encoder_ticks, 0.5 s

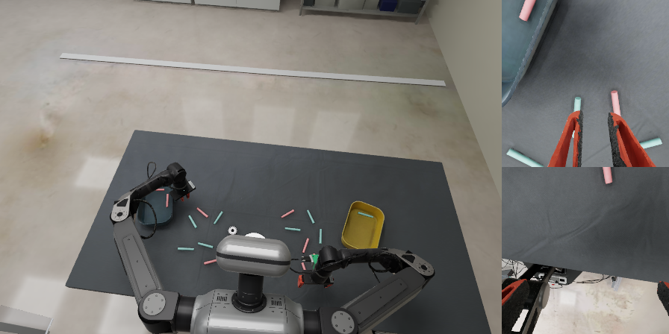R joints 26 121 -23 -9 -88 93, 180 -241 149, -14 5 -99, 11 -99 -7, 97. L joints -31 141 -101 8 80 -83, 522 340 112, 3 1 -100, 67 -74 2, 19. Camera -107 -3 1363, 56 4 -83, 9 -100 2
2343,3424,1789,1950,1043,3102,97,1696,3657,904,2140,2955,1099,19

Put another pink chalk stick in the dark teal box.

2343,3424,1789,1950,1043,3102,97,1752,3730,949,2193,2943,830,19
